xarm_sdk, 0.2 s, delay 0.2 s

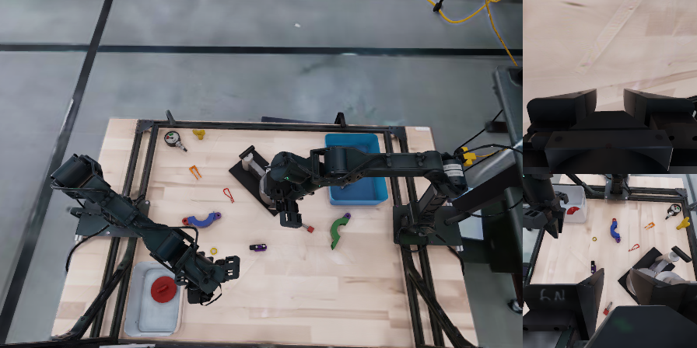R 0 -3 227, -3 55 -84, 100 6 0, 36. L -190 131 113, -15 -42 -89, 8 -91 41, 28. Camera -297 23 1031, 42 1 -91, 3 -100 1
right.set_servo_cartesian([0.1, -2.7, 226.8, 179.7, -33.1, 93.8])
right.set_gripper_position(388)
left.set_servo_cartesian([-189.6, 130.6, 113.1, 155.1, 9.6, 0.6])
left.set_gripper_position(295)

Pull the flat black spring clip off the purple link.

right.set_servo_cartesian([-20.6, 1.5, 214.1, 179.3, -34.9, 94.6])
right.set_gripper_position(379)
left.set_servo_cartesian([-181.5, 112.3, 106.8, 153.0, 6.5, -1.9])
left.set_gripper_position(288)
